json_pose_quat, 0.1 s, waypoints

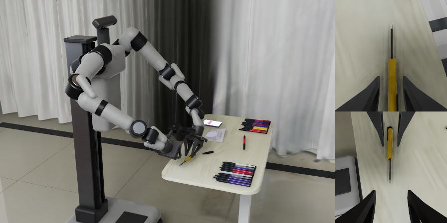R 436 -229 74, 17 71 -68, 97 -23 0, 40. L 462 -113 26, -14 -55 -83, -97 24 0, 28. Camera 936 -1643 817, -33 88 -34, 94 35 0
{"right": {"position": [0.436, -0.229, 0.074], "rotation": [0.247, -0.719, -0.569, -0.314], "gripper": 0.040}, "left": {"position": [0.462, -0.113, 0.026], "rotation": [0.234, 0.588, -0.753, 0.180], "gripper": 0.028}}

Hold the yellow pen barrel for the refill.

{"right": {"rotation": [0.246, -0.719, -0.568, -0.315]}, "left": {"position": [0.466, -0.101, 0.048], "rotation": [0.232, 0.592, -0.751, 0.179], "gripper": 0.030}}
